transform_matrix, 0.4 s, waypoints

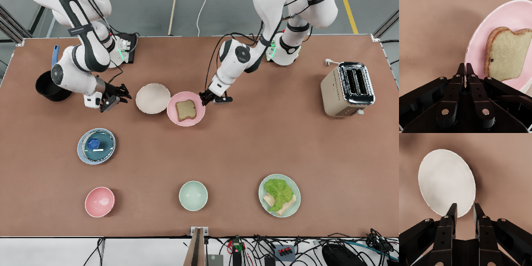R 348 -358 136, -22 36 -90, 46 -78 -43, 28. L 365 38 111, 10 -41 -91, 25 -87 42, 5. Camera 863 22 1042, -34 -1 -94, 0 100 -1
right matrix: 0.858 0.463 -0.223 0.348 0.514 -0.776 0.364 -0.358 -0.004 -0.427 -0.904 0.136; gripper: 0.028
left matrix: 0.964 0.247 0.101 0.365 0.266 -0.872 -0.411 0.038 -0.014 0.423 -0.906 0.111; gripper: 0.005

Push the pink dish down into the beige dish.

left matrix: 0.961 0.250 0.114 0.284 0.275 -0.870 -0.408 -0.112 -0.002 0.424 -0.906 0.112; gripper: 0.000
